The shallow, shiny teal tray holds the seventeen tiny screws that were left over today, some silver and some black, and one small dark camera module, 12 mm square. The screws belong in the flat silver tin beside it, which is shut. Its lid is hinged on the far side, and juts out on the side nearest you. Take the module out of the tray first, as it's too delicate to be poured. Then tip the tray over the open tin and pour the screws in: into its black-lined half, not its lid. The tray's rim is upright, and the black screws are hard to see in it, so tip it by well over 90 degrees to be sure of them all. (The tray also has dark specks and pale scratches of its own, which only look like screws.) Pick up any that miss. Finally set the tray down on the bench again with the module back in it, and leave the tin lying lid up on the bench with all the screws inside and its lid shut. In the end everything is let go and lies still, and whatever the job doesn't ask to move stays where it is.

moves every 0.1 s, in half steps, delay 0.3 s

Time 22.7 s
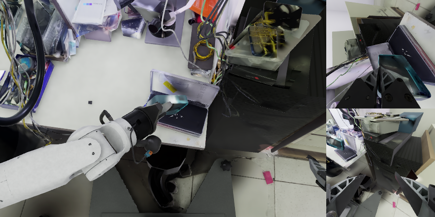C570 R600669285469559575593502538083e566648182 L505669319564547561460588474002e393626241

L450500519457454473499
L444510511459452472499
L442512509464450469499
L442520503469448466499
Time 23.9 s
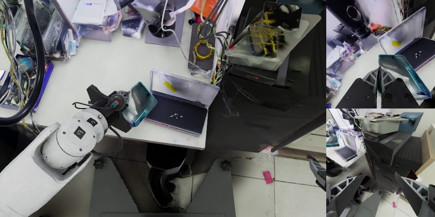C570 R600669285469559575593502538083e566648182 L469676326529557577580530448002e405642211

L452544476502438467499
L452540478504438474499
L455536483505440481499
L468540486503454486499
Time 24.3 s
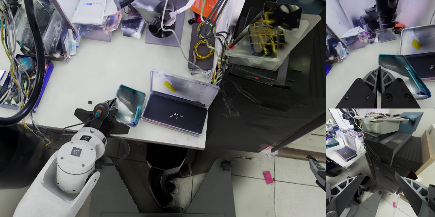C570 R600669285469559575593502538083e566648182 L458684323505550586599509489002e423650195

L481542492502468492499
L491538496501484496499
L500528500
L500518502
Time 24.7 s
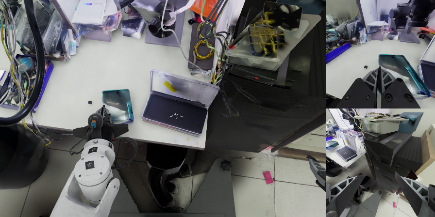C570 R600669285469559575593502538083e566648182 L451691321483549586598501519002e436653189

L501512502
L501502504502500500514
L501500502500500500513
L501498502500500500509
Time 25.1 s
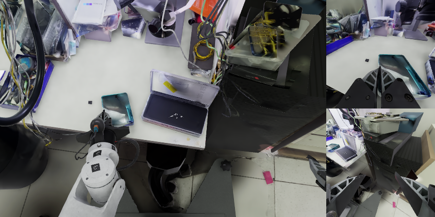C570 R600669285469559575593502538083e566648182 L451696320482549585598500521003e439653189

hold
hold
hold
hold
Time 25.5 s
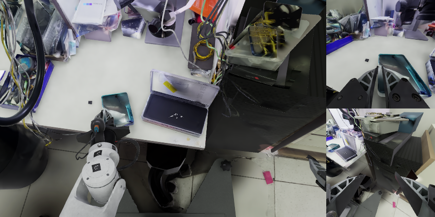C570 R600669285469559575593502538083e566648182 L451695320482549585598500520014e439653189

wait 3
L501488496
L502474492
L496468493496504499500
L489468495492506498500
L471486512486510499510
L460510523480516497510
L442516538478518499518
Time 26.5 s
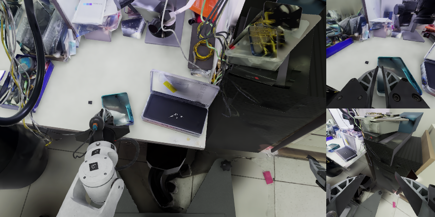C570 R600669285469559575593502538083e566648182 L451690320484552584598500518014e437653190

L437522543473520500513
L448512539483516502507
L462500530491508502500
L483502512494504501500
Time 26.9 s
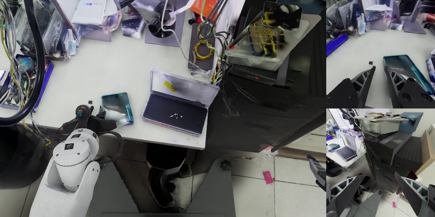C570 R600669285469559575593502538083e566648182 L443696324498568573600499503035e430654196

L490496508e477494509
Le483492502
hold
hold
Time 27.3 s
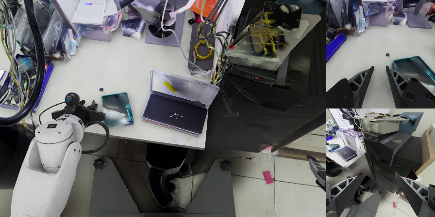C570 R600669285469559575593502538083e566648182 L439696328501571570600499500036e424654203

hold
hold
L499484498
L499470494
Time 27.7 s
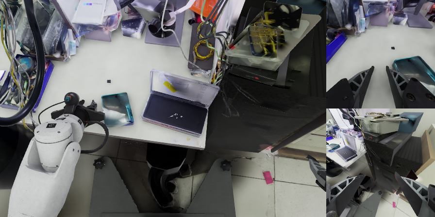C570 R600669285469559575593502538083e566648182 L438696328500571570600500499036e423654204

L506464501
L513466507e492500515
L528486537502498499500e498508545
L541510561502498500500
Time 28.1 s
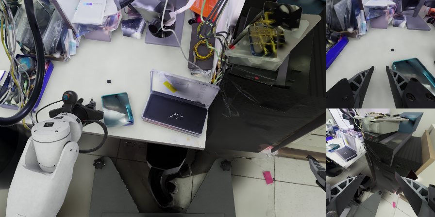C570 R600669285469559575593502538083e566648182 L439692327500571570600500499036e423654205

L554526574500496500500
L558526586
L546516566e512504571
L529508544502498499500e497496549
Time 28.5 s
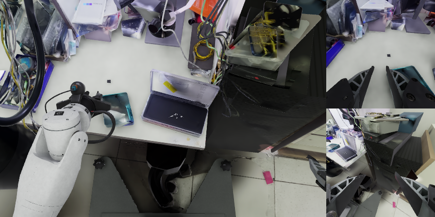C570 R600669285469559575593502538083e566648182 L447694339498571570600501502036e426656216

L509502521
L505502505
hold
hold
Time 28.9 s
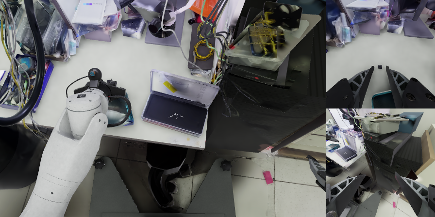C570 R600669285469559575593502538083e566648182 L452696347498571571600500503036e428657225

hold
L501510506500500500485
L502520511500500500485
L500522508500500500492
L499520506e483492510
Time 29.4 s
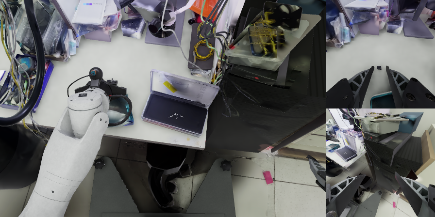C570 R600669285469559575593502538083e566648182 L452697348498570571600500503026e428657226

L499518504e479492509
L498514501
L498508500500500502486
L498502500500500500486
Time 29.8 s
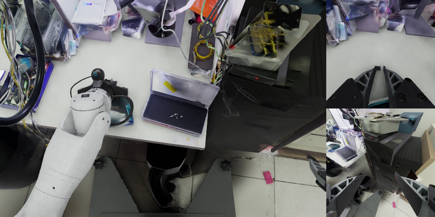C570 R600669285469559575593502538083e566648182 L452701349498570571600500504022e427657227

L500500500500500500494
hold
hold
hold
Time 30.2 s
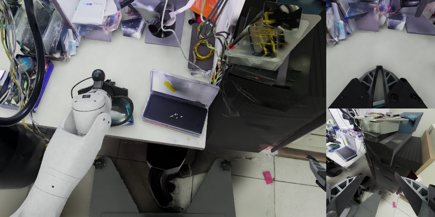C570 R600669285469559575593502538083e566648182 L452701349498570571600500504011e426656228

L500490500
L500478500
L500458500
L501444502e485492511
L501450502e480490514
L499462504
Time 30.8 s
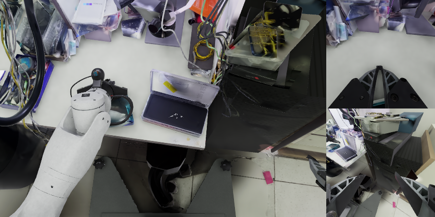C570 R600669285469559575593502538083e566648182 L452698348497571570600500503011e425656228

L500482502
L500492502
hold
hold
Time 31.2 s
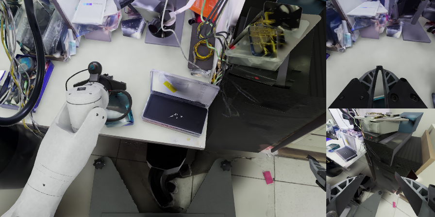C570 R600669285469559575593502538083e566648182 L452690349497570571600500504011e424655229

L504500484500506500500
L509500471500512500500
L513504437498524501500
L521504410498532501500e404450445
L520508396498536501500e391430441
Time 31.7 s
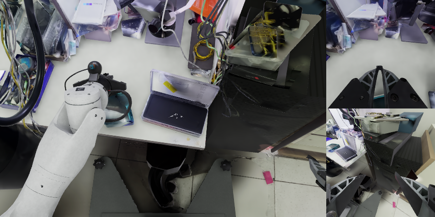C570 R600669285469559575593502538083e566648182 L454689345503570571600499497011e417652225

L519510392497538503500
L515512403499534504500
L514514415497530503500
L505526444497518503500
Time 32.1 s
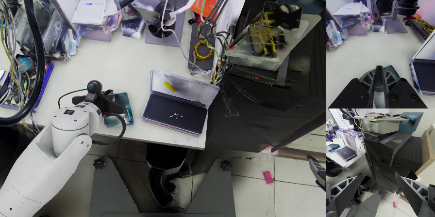C570 R600669285469559575593502538083e566648182 L460689326521570569596499471011e403642217

L501534471500508502500
L499534485
L497526493
L499514496498500501514
